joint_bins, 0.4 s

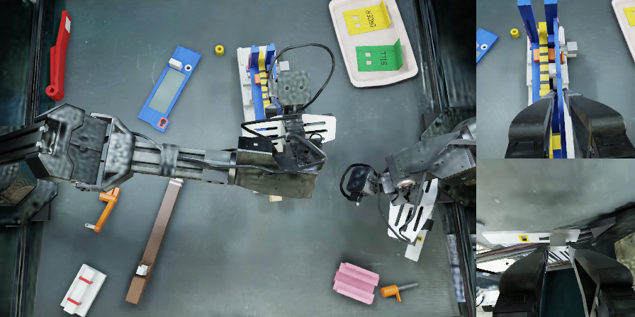R joints 17 -7 49 22 72 32, -124 -337 67, -22 -46 -86, 90 -43 -1, 17. L joints -8 47 -43 48 96 -102, 79 -73 132, 76 5 -65, 7 -100 0, 5. Camera -199 8 874, 24 0 -97, -4 -100 -1

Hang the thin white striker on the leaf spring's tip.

128 128 128 128 128 128 0 128 128 128 128 128 128 0
